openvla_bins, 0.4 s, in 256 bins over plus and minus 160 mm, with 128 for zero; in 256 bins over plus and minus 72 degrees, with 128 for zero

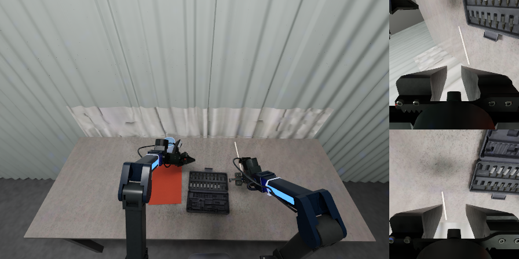R 249 251 922, 0 23 97, -100 3 -1, 39. L -12 164 950, 86 16 48, -51 34 79, 22. Camera 1016, 0 -67 -74

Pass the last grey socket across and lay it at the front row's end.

128 128 128 128 128 128 121 128 128 128 128 128 128 67
